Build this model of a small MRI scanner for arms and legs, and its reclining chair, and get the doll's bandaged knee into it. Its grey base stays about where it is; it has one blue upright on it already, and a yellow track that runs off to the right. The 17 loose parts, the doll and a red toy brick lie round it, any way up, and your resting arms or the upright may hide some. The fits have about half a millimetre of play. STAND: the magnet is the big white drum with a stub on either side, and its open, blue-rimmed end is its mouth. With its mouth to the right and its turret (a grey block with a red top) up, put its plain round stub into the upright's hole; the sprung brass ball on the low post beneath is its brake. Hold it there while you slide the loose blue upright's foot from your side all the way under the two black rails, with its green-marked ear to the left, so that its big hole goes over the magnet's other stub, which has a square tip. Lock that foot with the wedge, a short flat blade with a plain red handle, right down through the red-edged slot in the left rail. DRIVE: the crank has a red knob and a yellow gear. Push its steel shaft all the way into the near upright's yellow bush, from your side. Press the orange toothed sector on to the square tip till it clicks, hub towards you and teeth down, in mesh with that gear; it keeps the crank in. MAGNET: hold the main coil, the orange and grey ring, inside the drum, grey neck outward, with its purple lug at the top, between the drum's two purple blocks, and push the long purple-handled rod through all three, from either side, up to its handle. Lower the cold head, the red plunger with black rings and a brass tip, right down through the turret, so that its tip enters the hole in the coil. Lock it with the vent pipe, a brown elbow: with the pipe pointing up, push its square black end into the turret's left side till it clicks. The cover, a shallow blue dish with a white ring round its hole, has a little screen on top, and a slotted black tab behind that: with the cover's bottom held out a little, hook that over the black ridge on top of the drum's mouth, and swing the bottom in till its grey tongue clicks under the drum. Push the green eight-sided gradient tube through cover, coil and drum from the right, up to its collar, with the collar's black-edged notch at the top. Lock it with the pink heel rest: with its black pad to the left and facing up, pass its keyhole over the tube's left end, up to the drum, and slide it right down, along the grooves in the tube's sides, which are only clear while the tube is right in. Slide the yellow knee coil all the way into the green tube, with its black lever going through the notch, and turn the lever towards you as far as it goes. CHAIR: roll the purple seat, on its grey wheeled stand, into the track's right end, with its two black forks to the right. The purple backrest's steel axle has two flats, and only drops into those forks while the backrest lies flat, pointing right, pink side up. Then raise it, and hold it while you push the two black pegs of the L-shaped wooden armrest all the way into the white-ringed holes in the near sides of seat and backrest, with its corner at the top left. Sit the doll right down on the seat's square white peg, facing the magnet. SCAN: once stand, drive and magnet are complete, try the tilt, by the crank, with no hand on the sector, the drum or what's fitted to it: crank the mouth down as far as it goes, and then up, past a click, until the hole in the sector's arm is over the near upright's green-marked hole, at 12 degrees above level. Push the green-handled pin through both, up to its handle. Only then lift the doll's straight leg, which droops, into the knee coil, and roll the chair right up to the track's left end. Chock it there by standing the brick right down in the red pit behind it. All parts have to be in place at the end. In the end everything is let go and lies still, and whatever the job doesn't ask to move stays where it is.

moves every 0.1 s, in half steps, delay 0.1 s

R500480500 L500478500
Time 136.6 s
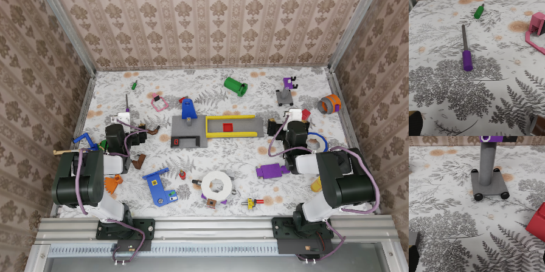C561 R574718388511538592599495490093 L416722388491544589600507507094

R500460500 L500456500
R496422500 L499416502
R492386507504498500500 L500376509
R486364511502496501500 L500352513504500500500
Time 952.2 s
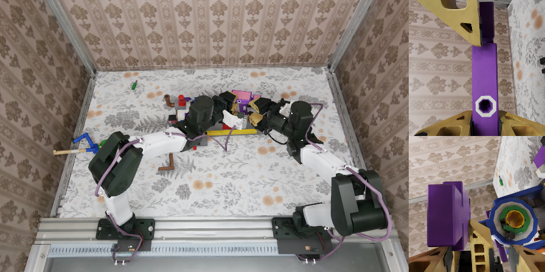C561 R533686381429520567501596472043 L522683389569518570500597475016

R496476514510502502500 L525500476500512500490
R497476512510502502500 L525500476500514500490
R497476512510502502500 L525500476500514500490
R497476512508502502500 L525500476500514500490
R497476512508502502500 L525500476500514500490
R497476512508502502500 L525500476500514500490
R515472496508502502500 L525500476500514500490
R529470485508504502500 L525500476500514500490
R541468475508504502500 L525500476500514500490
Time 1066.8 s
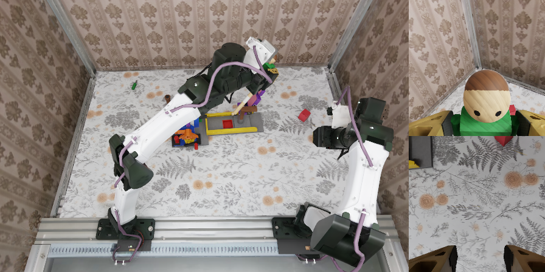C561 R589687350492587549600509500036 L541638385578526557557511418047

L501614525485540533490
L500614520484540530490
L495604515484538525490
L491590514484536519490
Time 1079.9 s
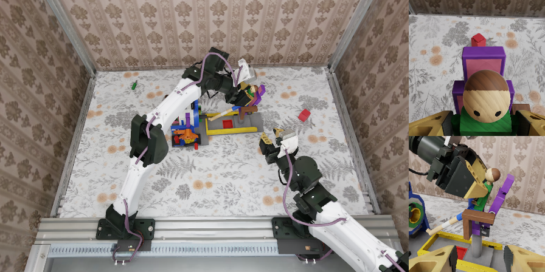C561 R546684355467501594594498533036 L536686396585553505507498400047

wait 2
L502504501
L502506501
L502508501499500502490
L504510502
L504512502
L503514504
L503514504
L503516504
L503518504
L501520503
L501522503
L502518501
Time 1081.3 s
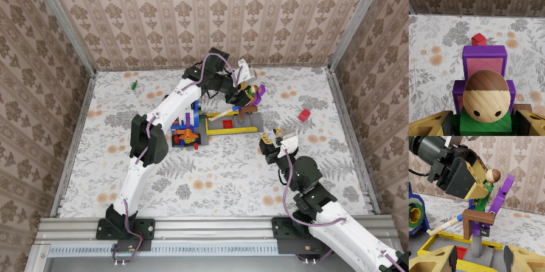C561 R546684355467501594594498533036 L536687396585553505507498400047

L501510503
L501508503
L502510501
L502510501
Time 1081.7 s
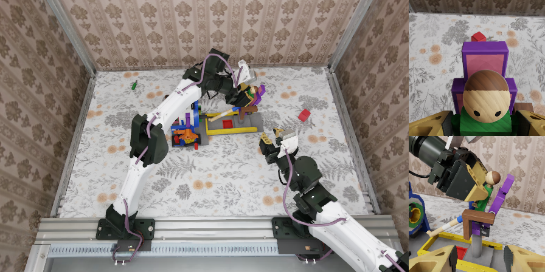C561 R546684355467501594594498533036 L536687396585553505507498400047

L502510501
L500508500
L500508500
L502508501
L501504503
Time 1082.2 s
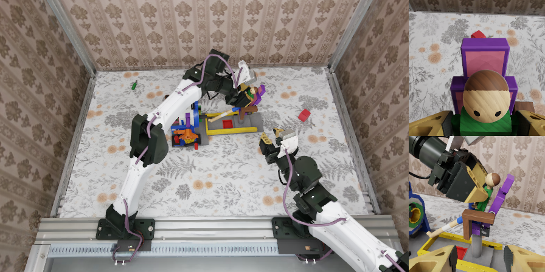C561 R546684355467501594594498533036 L536688396584553505507498400047

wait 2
L502508501
L502512501
L502514501
L502516501
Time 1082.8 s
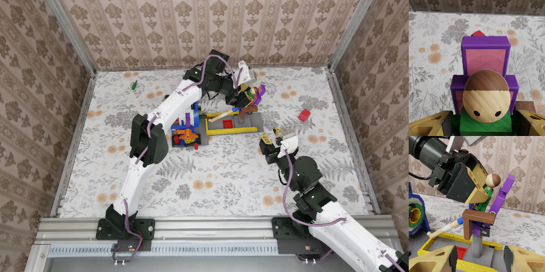C561 R546684355467501594594498533036 L536689396584553505507498400047

L502514501
L500510500
L500508500
L498506499
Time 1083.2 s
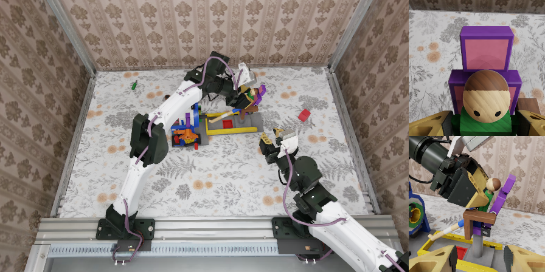C561 R546684355467501594594498533036 L537690396585553505507498400047

L498506499
L496506498
L496506500
L496506500
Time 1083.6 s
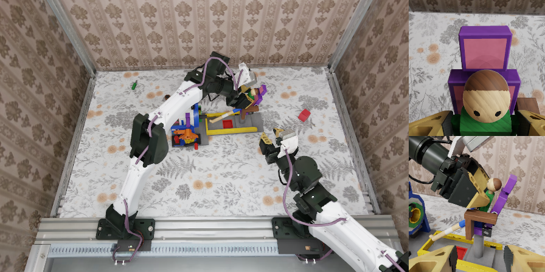C561 R546684355467501594594498533036 L537690396585552505507498400047

L496506500
L496506500
L496506500
L496506500
L496506500
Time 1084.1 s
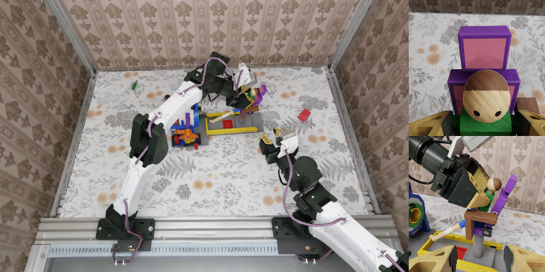C561 R546684355467501594594498533036 L537690396585552505507498400047

L496504500
L496504500
L496504498
L498504499
L498506499
L500506500498500499490
L503506499
L503508499
L504510502499500497490
L506510501
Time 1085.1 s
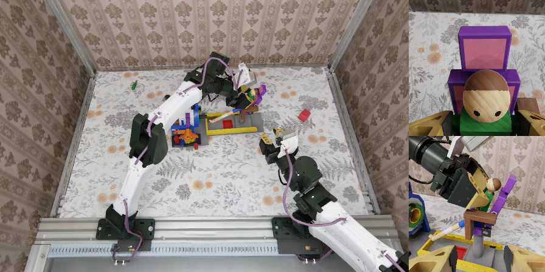C561 R546684355467501594594498533036 L537690396585552505507499400047

L508510502498500495490
L509512504498500495490
L510512502499500493490
L510512502
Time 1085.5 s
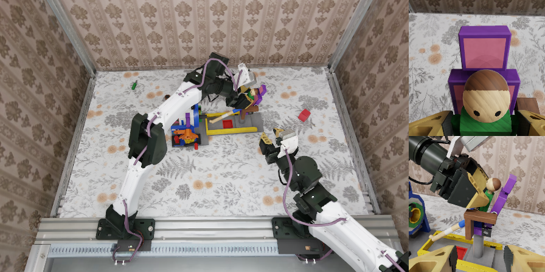C561 R546684355467501594594498533036 L537690396585552506508499400047

L510514502
L510514502
L508514502
L508514502
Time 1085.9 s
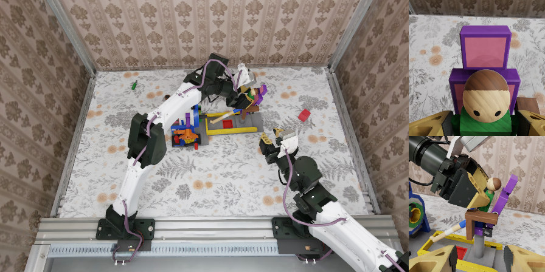C561 R546684355467501594594498533036 L537690396586550507508499400047

L505514503
L504514502
L504514502
L504512502
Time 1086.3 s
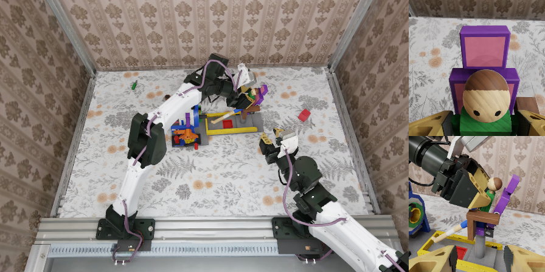C561 R546684355467501594594498533036 L537690396587549506508499400047

L504512502
L504512502
L503512504
L502512501
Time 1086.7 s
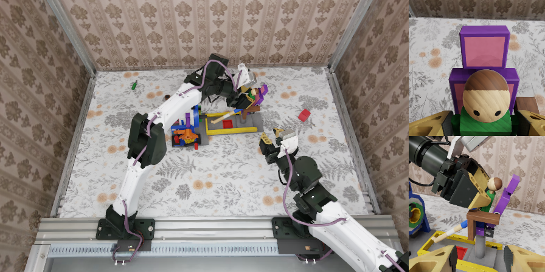C561 R546684355467501594594498533036 L538690396587549506508499400047

L501512503
L499512502
L499512502
L498512504
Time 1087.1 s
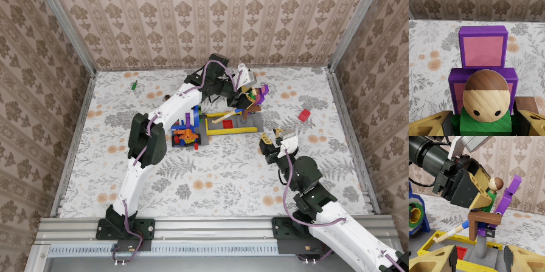C561 R546684355467501594594498533036 L538690396588548505507499400047

L499512502
L499512502
L497510501
L497510501
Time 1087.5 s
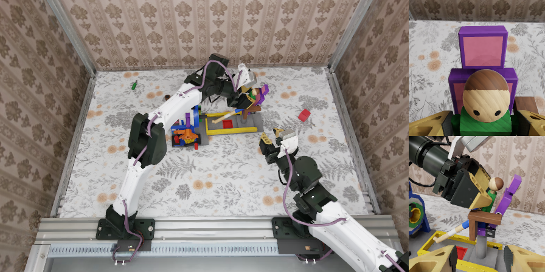C561 R546684355467501594594498533036 L538690396588548505507499400047

L497510501
L497510501
L497510501
L497510501
L496510500
L496510500
L496510500
L497506501
L498504499499500502490
L498502499499500502523
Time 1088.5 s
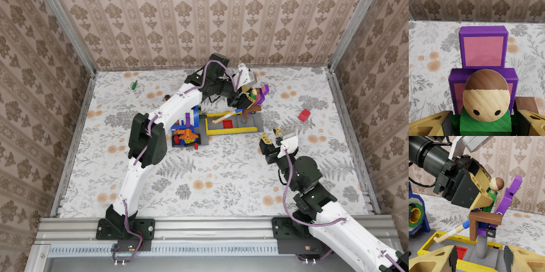C561 R546684355467501594594498533036 L538690396588548505506499400047

L498502499499500502523
L498502499499500502520
L498478495
L497480492
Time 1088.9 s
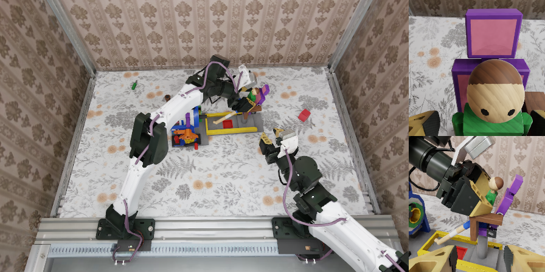C561 R546684355467501594594498533036 L539693397587549505507498400068

L495482491
L483476494
L472470498
L472470498
L468466494
L461462493
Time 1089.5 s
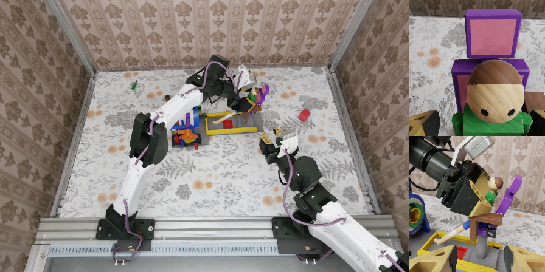C561 R546684355467501594594498533036 L538693397587549505507498400068

L462462491
L462458491
L464454492
L466452493
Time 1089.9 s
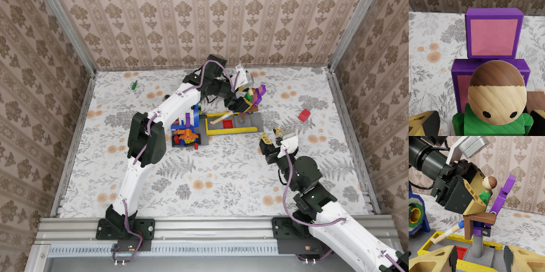C561 R546684355467501594594498533036 L535693397586550505507497400068

L466450493504500495500
L467446491505500494500
L471446491505500494500
L477446492505502494500
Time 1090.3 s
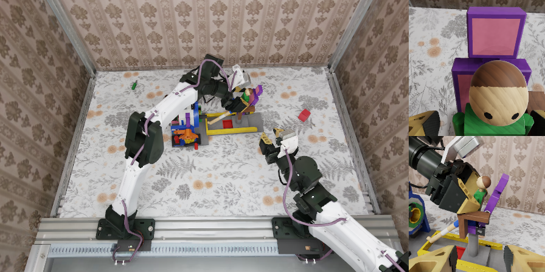C561 R546684355467501594594498533036 L532693397586551505508496400068

L484446492506502492500
L485446490506502492500
L486446493506502492500
L485446490506502492500
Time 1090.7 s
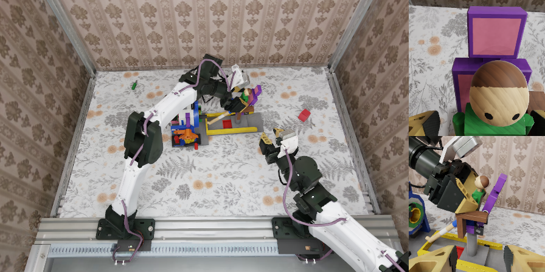C561 R546684355467501594594498533036 L532693397585552505508496400068

L488448492506502492500
L494448493507502490500
L503450495509504491500
L506454496509504491500
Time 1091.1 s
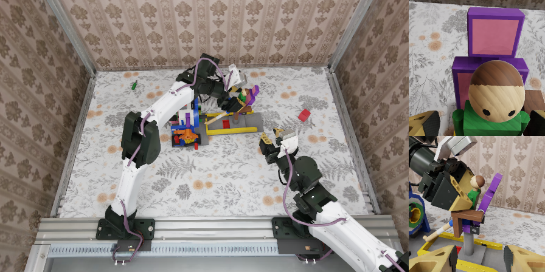C561 R546684355467501594594498533036 L529692397585553505509495401068

L507464499506504492500
L506474501505502494500
L508480502505502494500
L505482503504500495500
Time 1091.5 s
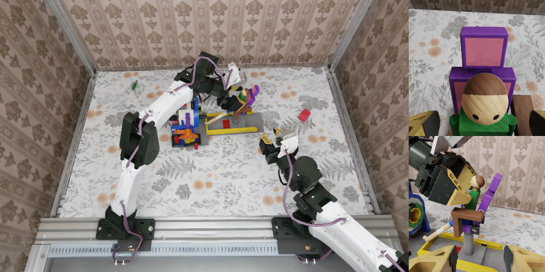C561 R546684355467501594594498533036 L529689396586551504507496400068

L505482504504500495500
L505484504506500496500
L505486504
L503492504
